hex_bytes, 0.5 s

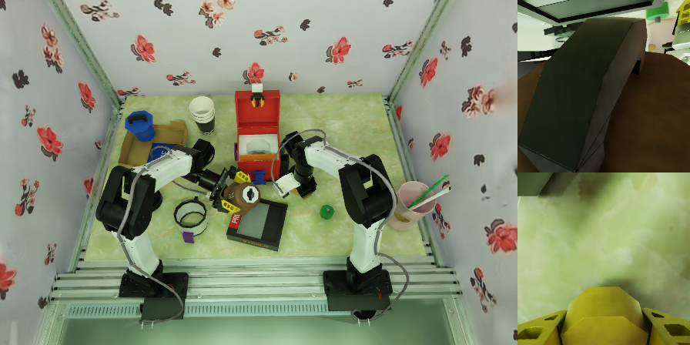R 134 953 472, -1 100 -1, -51 0 86, 44. L -52 823 382, 90 25 -37, 40 -9 91, 78. Camera 985, -1 87 49, 100 1 0

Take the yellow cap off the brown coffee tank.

8047FB802809807800FFF8017EC7F27F87E48129C1
